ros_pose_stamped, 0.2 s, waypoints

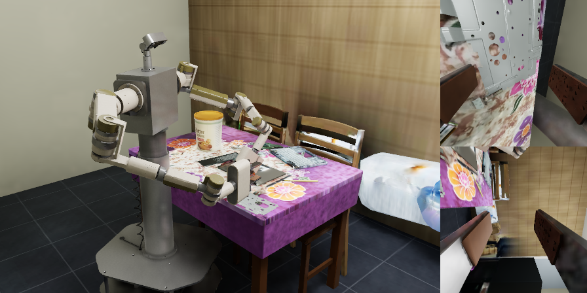R 599 -260 255, 29 96 -1, 0 1 100, 50. L 425 46 43, -35 -53 -77, -41 -65 64, 83. Camera 932 -1621 863, -32 89 -34, 94 34 0
right_pose: {position: {x: 0.5988, y: -0.2603, z: 0.2550}, orientation: {x: 0.105, y: 0.701, z: 0.697, w: 0.106}}
right_gripper: {position: 0.0502}
left_pose: {position: {x: 0.4251, y: 0.0465, z: 0.0429}, orientation: {x: 0.903, y: -0.266, z: -0.100, w: 0.323}}
left_gripper: {position: 0.0832}

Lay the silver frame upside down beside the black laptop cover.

right_gripper: {position: 0.0500}
left_pose: {position: {x: 0.4292, y: 0.0528, z: 0.0386}, orientation: {x: 0.925, y: -0.277, z: -0.076, w: 0.247}}
left_gripper: {position: 0.0839}
